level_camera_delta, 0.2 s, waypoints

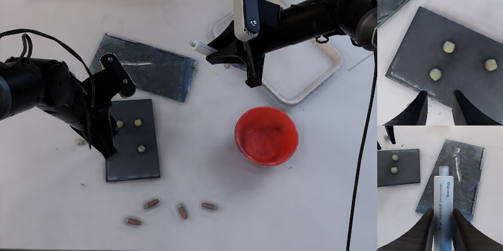R 82 591 402, -77 63 4, 2 -4 100, 16. L -103 660 289, 24 96 16, 52 1 -85, 24. Camera 704, 6 91 40, 100 -6 0

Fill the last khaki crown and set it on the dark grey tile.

R500500500500500500484 L497493503508476487499
